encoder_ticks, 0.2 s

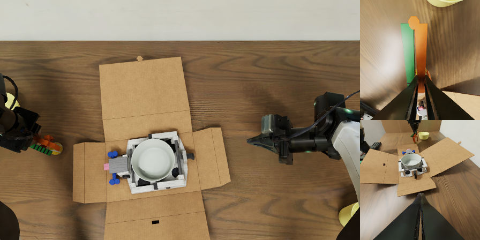R joints -11 111 80 -65 -59 -99, 363 -176 139, 11 85 -51, 99 -13 1, 0. L joints 20 120 100 -68 1 -49, 384 394 89, 4 0 -100, 94 -33 3, 13. Camera 151 3 818, 37 0 -93, 1 -100 0
1920,3312,2959,1312,1378,918,0,2275,3410,3189,1274,2062,1488,13

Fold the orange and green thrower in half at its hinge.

1919,3322,2959,1309,1374,912,0,2277,3411,3160,1301,2068,1489,0
